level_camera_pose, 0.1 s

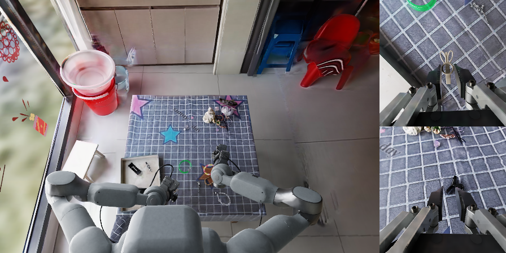R 204 1228 551, 14 71 69, 98 0 -20, 21. L -54 1222 303, 20 94 28, 83 -1 -56, 19. Camera 1291, 2 87 50, 100 -2 0
R551807388514571569598500480021 L486806326520594528583499444019

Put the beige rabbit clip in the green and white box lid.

R551807388514571569598500480020 L478805325520594527580500440000
